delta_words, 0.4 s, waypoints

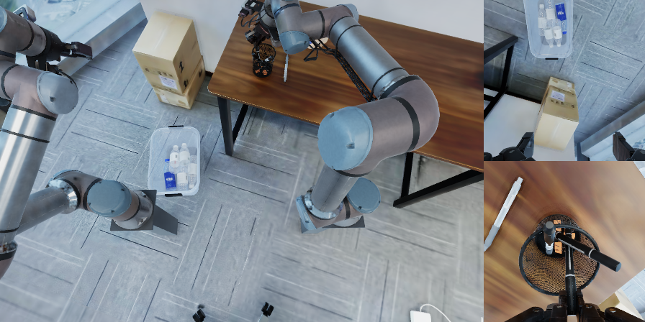R 56 790 774, -22 93 30, -90 -7 -42, 12. L -495 642 573, -1 87 49, -100 1 -3, 87. Camera 909, 0 94 35, 100 0 0

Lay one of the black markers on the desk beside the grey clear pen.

R left 15 up 109 away 63 tipnear 2 tipright 1 close 12
